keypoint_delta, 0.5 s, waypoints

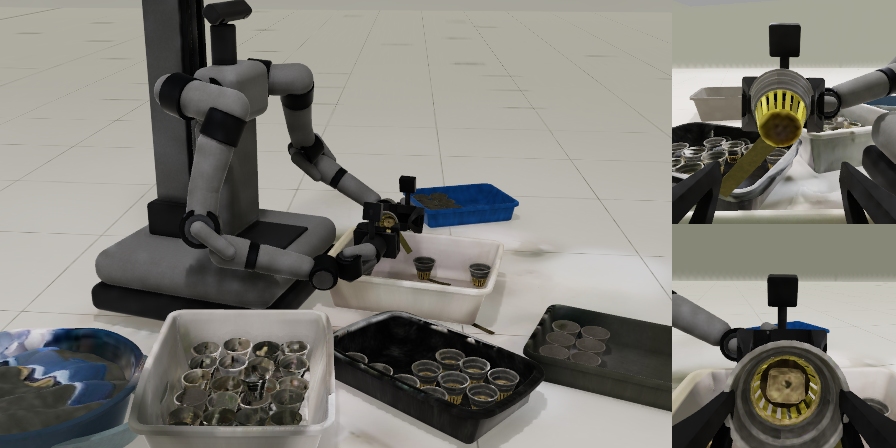R 120 645 1753, 34 -18 92, 94 -1 -35, 54. L 152 666 1847, -33 -23 -92, -94 0 34, 67. Camera 893, 0 34 94, 100 0 0

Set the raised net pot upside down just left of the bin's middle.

R499502502537490485460491513 L495500494494501502502502498
